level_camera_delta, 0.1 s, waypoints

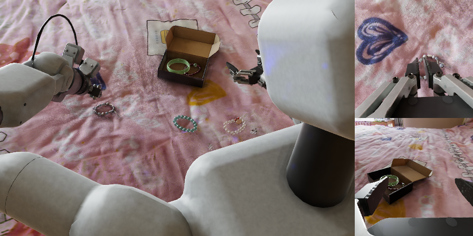R 178 865 769, -47 28 84, 87 0 49, 100. L -244 953 700, 16 89 42, 91 3 -41, 9. Camera 1021, -1 84 54, 100 1 0

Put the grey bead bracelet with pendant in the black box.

L494506502498517500505
